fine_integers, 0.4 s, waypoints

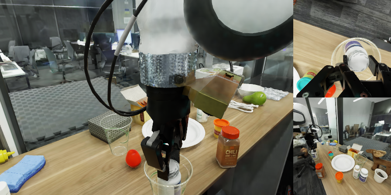R 463 202 115, -4 1 -100, -18 98 1, 39. Camera 298 433 368, 64 -68 -37, -74 -67 -4
46269,20209,11453,2748,-30933,-128,3903

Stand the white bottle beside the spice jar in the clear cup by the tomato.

46429,19859,9303,2776,-31272,4,34
